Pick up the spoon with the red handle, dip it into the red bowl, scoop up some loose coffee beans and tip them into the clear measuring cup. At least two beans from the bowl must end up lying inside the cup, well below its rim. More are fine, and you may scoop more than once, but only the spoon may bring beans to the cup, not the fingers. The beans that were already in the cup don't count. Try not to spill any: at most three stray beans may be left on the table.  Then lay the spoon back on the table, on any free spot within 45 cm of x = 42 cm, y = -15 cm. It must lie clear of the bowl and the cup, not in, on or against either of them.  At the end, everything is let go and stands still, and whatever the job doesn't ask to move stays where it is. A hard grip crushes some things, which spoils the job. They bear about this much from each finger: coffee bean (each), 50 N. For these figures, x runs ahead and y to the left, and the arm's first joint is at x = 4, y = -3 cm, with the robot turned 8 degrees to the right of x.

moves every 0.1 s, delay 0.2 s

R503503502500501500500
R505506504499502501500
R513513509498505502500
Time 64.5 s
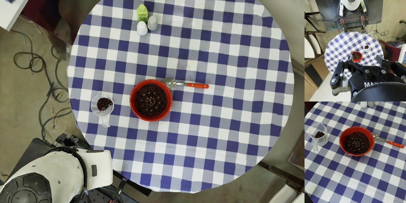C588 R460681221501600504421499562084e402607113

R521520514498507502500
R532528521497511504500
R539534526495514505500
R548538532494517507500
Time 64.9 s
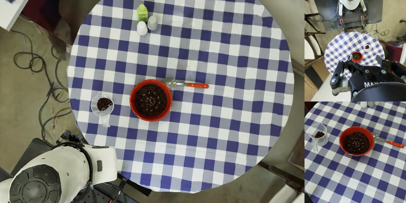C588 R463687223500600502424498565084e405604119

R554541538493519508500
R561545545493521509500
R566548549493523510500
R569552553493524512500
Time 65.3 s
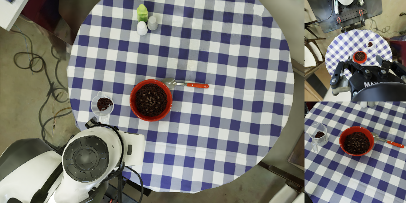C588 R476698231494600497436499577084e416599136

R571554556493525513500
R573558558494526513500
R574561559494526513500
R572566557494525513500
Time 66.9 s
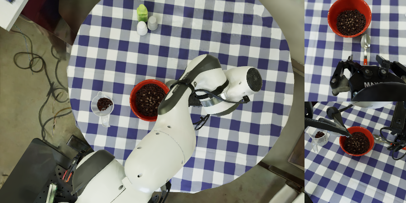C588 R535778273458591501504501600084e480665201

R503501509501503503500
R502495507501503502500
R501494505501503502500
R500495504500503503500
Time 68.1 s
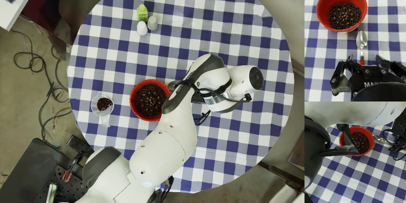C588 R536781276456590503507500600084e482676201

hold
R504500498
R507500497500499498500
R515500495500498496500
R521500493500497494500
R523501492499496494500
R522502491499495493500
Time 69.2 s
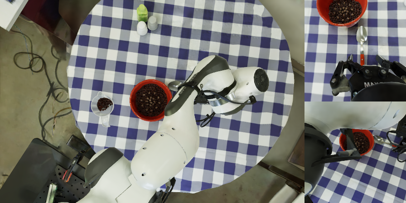C588 R542780276459591504507499600084e483678200

R507504493498495497500
R507503493498495497500
R505503495499496497500
R503502497499498498500
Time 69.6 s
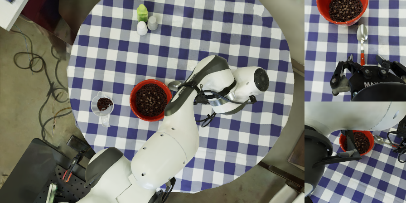C588 R543781275461592502504500600084e483679200

hold
hold
hold
hold
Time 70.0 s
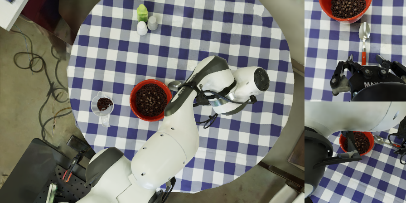C588 R544781274462592501503500600084e483679200

hold
hold
hold
hold
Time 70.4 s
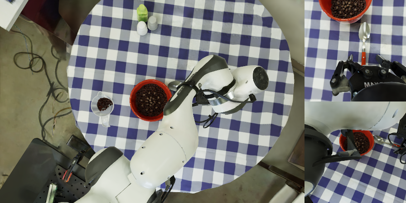C588 R544781274462593501503500600084e482679200

hold
hold
hold
hold
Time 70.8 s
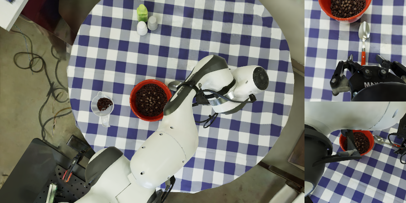C588 R544781274463593501503500600084e482679200

R498500499500500501460
R498500499500500501460
R498500499500500501460
R499500499500500501460
R499499500500500501460
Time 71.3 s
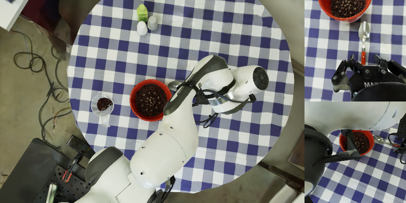C588 R544781274463593501503500600057e482679200

R499499500500500500460
R499499499500500500460e500498500
R498500499500500501467
R498501498500500501477
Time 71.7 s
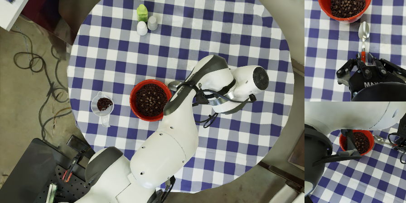C588 R544781275463593501503500600023e482679200

R498501498500500501485
R499497499500500500485
R500492500500500500485
R502478501500500497490
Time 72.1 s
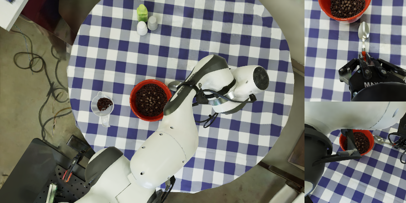C588 R544781274463593501503500600015e482678200

R504463502500500493490
R503443500499501487490
R499428496498501483490
R489419484496506478490
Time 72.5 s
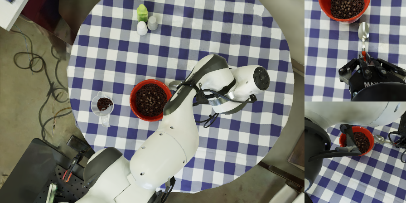C588 R547773276470595503503498600015e479666201

R479417471495510476490
R459431448492516477490
R435460420488521480490
R418504396484526483490
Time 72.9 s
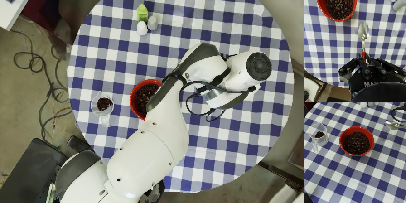C588 R556739285500599510507490599015e469644200

R410531384482530482490e420420466
R403550383482531483490e426437471
R399559387482531485490e433451475
R404565398484527489490
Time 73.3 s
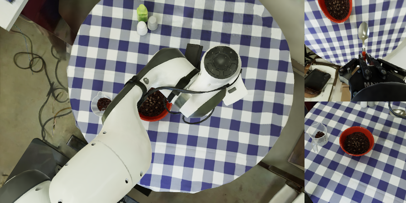C588 R545727269530595497532493595015e449621195

R421556418488522490490
R453527456495515490490
R478503484500510491490
R494490501502506493490
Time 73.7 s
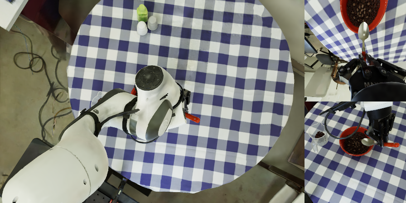C588 R523746243535590474551505586015e438614193

R503485508504503495490
R506484511504501497490
R506485512503500497490
R505486512503499497490
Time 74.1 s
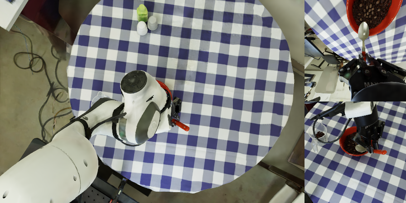C588 R520747240536589472556504583015e434613193

R504486512503499497490
R504488512503499498490
R503491509
R503495506
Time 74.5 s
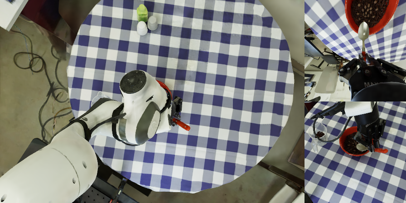C588 R521745242538589473555501583015e434613192

R504498503
R503501502
R502502501
R502502501
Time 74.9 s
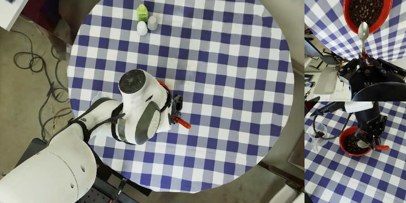C588 R521743243538589475555500583015e434612191

R502502501
R502502501
R502502501
R502502501
R501502500
R501502500
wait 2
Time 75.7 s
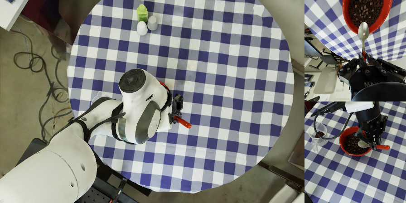C588 R521743243539589475555500584015e434612191

hold
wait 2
R498504502498501498490
R498508503497501495490
R496516506494500491490
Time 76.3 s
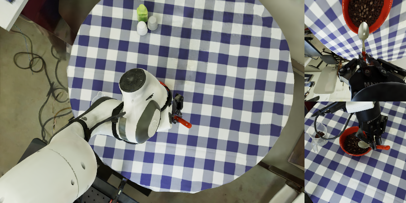C588 R522743243539588474555500583015e434613192

R494522508491500488490
R495525508491500488490
R497524508491500489490
R501518504493501492490
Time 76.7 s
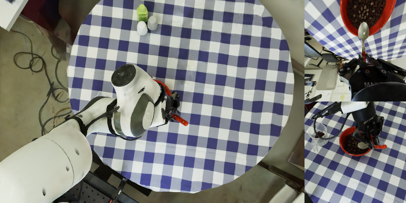C588 R519749245546584470555499584015e431617197

R504511501495501494490
R505505498496501497490
R504502497497501498490
R502503496500501502490
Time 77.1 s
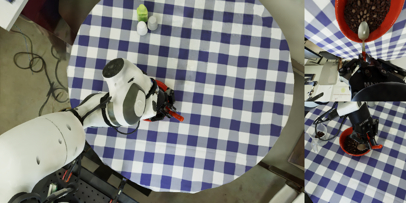C588 R518755248552579467555499584015e428622204

R502506496502501506490
R500510497505501510490
R498513498508501514490
R492514501509500515490
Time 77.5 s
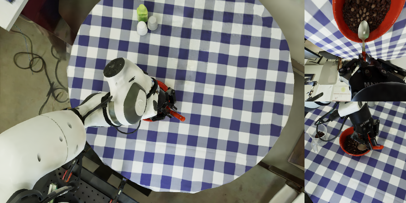C588 R520756247549581468555499583015e430623205

R486513505509500516490
R479510508507499514490
R473508510506499512490
R471505511505499510490
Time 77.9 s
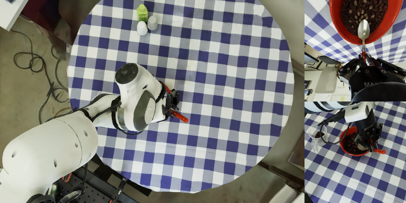C588 R520760248541587473556499583015e433623204

R471504511504499508490
R473503509503499507490
R475502507503499507490
R478502504503500508490
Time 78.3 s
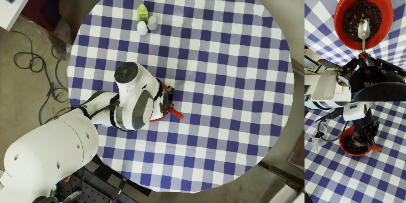C588 R514761252538590476555499583015e434622203

R481501503504500509490
R485501501506500511490
R488502499507499513490
R491503498509499516490
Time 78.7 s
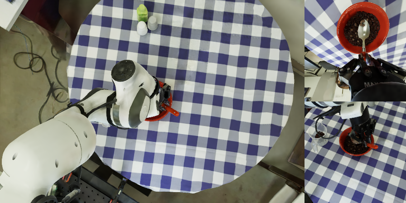C588 R511762254535591478556499583015e436622203

R493504496511499518490
R494503495513499519490
R495501495513499520490
R494497494513498520490
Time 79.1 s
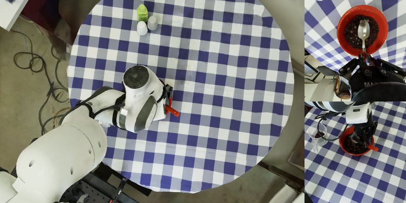C588 R512765254521597485557500583015e442622200

R494493495513498519490
R493485496514498518490
R492478495513498517490
R482470490512498516490
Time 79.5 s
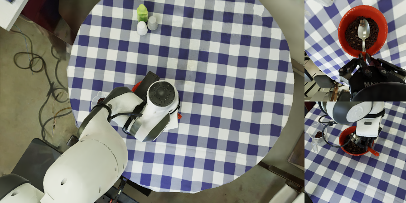C588 R513767253504600497557501582015e451621194

R470463485511498516490
R452462479509498514490
R438462473507498512490
R426467469505498508490
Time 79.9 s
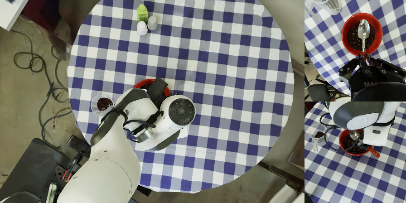C588 R509760250489599508557500582015e453615185

R420472467503498505490
R423478467502499502490
R430482470
R444485475
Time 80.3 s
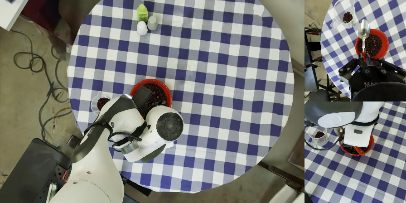C588 R490755244484598509555501584015e447608177

R457487480
R473489486
R484490491
R489491494
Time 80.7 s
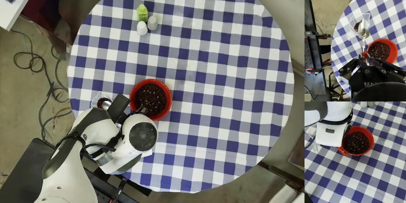C588 R479753239485598509554501584015e441604172

R491493496
R492493496
R492493496
R492493497
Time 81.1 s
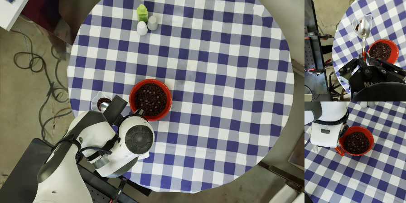C588 R479753238485598509555501584015e440603170

R494495498
R497497499
hold
hold
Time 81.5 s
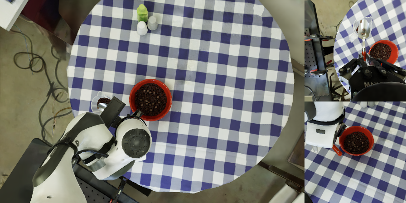C588 R477751237485598511556500583015e438602168

hold
R501502501
R501502501
R501502501
R501502501
R501502501
R501502501
R501502501
R501498501496499496490
R501494501493499492490
R500486503487500483490
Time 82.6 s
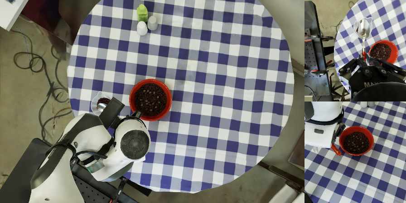C588 R477751237485598510556500583015e437602168

R498477505484500476490
R495469507481500470490
R493464506478501467490
R493465506478502467490
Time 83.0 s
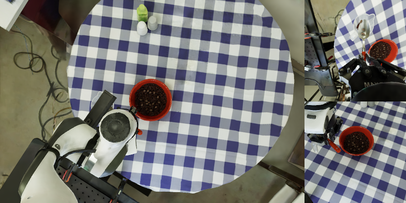C588 R475749239504600496554501584015e435602168

R495468509480502468490
R495474511481502469490
R496480514481501470490
R495488516482501471490
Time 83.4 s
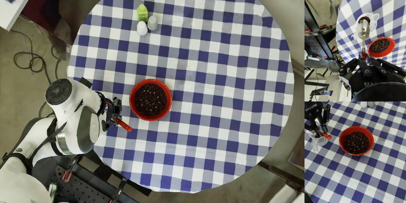C588 R469740240534591477554501584015e430602170

R495493519482501473490
R498497518485501477490
R501499518488501481490
R507499514493500487490
